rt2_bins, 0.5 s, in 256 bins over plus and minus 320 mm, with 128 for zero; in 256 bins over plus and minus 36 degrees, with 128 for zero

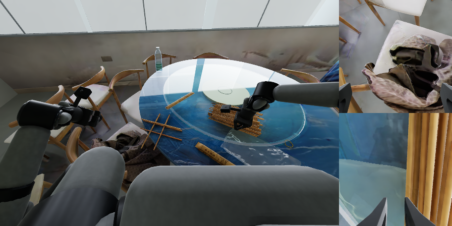R 422 -293 69, 0 1 -100, 85 -52 0, 17. L 419 420 164, 65 4 -76, -18 -96 -21, 89. Base. Camera 61 60 549, 70 0 -72, 0 -100 0

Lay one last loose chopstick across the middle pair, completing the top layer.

0 129 127 128 128 127 129 204 128 128 128 128 128 128 3 128 128 128
